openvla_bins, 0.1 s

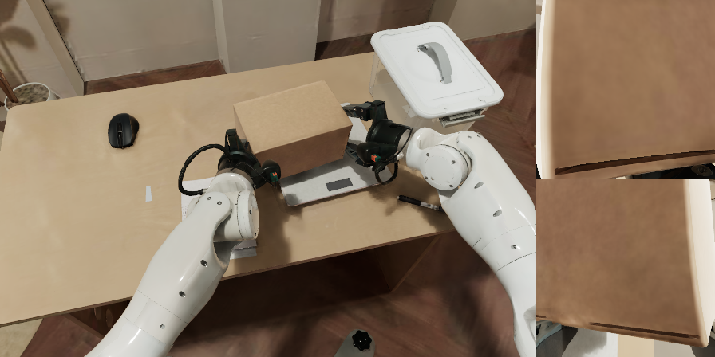R 165 -106 854, -60 -30 74, -14 -87 -47, 73. L -51 -69 834, 8 -51 86, 17 86 49, 0. Camera 791, 0 -55 -84

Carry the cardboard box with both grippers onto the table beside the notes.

117 132 125 128 128 128 215 117 131 125 128 128 129 0
